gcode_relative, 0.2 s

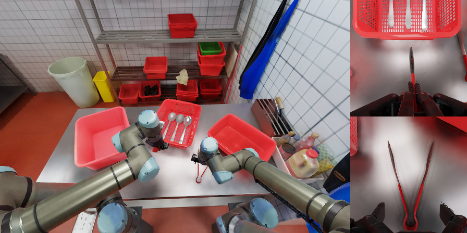R 274 -121 110, 13 -6 -99, -39 -92 0, 87. L 319 137 255, 13 -5 -99, -34 -94 1, 4. Camera -94 53 986, 66 -1 -75, -3 -100 -1

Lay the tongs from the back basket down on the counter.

T1 G91 G1 X0.0 Y0.0 Z0.0 A0.0 B0.0 C0.0 S87.6
T2 G91 G1 X-3.5 Y-0.3 Z-47.3 A0.0 B0.0 C0.0 S0.3
